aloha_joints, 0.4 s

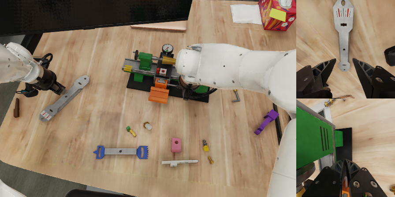R joints 18 -78 -56 -78 -106 -35 -21, 531 -112 91, 28 -6 -96, -95 12 -29, 0. L joints 152 58 -82 -76 63 -8 29, 467 396 78, 23 -13 -96, 49 87 0, 48. Camera 81 -15 802, 47 6 -88, 13 -99 0
[2.656, 1.010, -1.436, -1.326, 1.098, -0.146, 0.511, 0.60, 0.319, -1.358, -0.977, -1.353, -1.858, -0.609, -0.368, 0.00]

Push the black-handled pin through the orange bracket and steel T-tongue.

[2.656, 1.010, -1.436, -1.326, 1.098, -0.146, 0.511, 0.60, 0.314, -1.369, -0.968, -1.343, -1.854, -0.618, -0.369, 0.00]
